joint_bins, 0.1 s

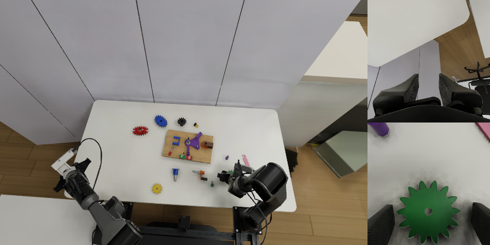R joints 46 98 -8 68 -29 -11, 195 -255 13, 46 -15 -88, -29 -96 1, 78. L joints 53 46 -30 2 36 -2, 146 488 207, 42 54 -73, -79 62 1, 32. Camera -95 6 1091, 49 0 -87, 3 -100 1

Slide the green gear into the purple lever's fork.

128 128 127 134 130 123 201 128 128 128 128 128 128 82
